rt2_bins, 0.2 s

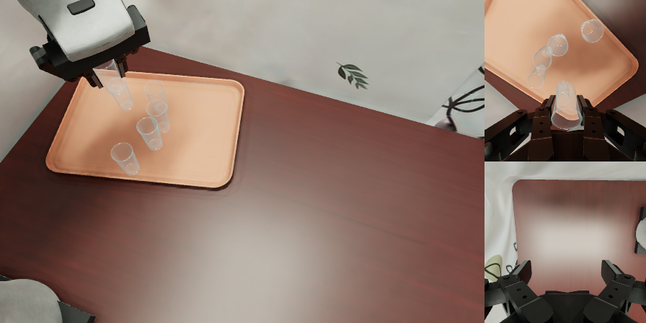R 328 -309 316, 0 0 -100, -100 -1 0, 85. L 341 325 133, 15 18 -97, -81 59 -2, 28. Camera 89 29 494, 45 18 -88, 35 -94 -1

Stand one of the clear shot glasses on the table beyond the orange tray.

0 128 128 128 128 128 128 0 139 123 125 122 129 107 172
